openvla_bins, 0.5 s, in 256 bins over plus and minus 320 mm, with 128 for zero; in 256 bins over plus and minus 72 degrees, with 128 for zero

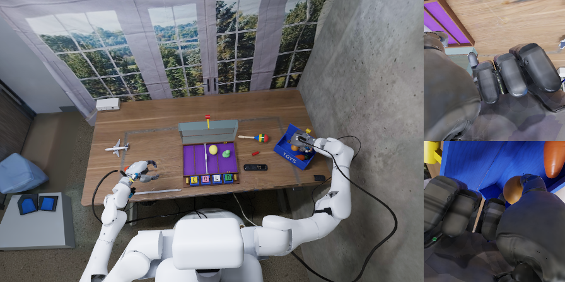R 499 29 1414, 37 19 91, 63 67 -40, 33, tips -45 -147 241, -44 -191 242, -15 -141 140, 8 -146 132, 23 -149 128. L -293 160 1253, 40 33 86, -35 -81 47, 40, tips -65 136 233, -64 184 233, -27 144 136, -6 144 133, 13 147 129. Camera 1353, 0 -51 -86

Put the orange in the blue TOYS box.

126 124 131 134 134 125 0 128 128 128 128 128 128 128 128 128 128 128 128 128 128 128 128 128 128 128 128 128 116 128 128 128 128 128 128 128 128 128 128 128 128 128 128 128
